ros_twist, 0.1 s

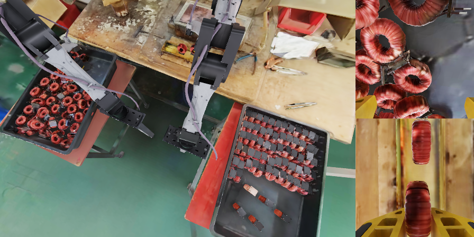R 404 -47 96, -4 42 -90, 100 3 -3, 18. L 123 558 -10, -5 8 -100, 11 -99 -9, 82. Camera -77 -168 654, 23 12 -96, 41 -91 -1

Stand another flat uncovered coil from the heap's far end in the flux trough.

right_twist: {linear: {x: 0.002, y: -0.020, z: -0.023}, angular: {x: 0.00, y: 0.00, z: 0.00}}
right_gripper: {position: 0.000}
left_twist: {linear: {x: -0.017, y: 0.000, z: -0.060}, angular: {x: -0.04, y: 0.01, z: 0.00}}
left_gripper: {position: 0.083}
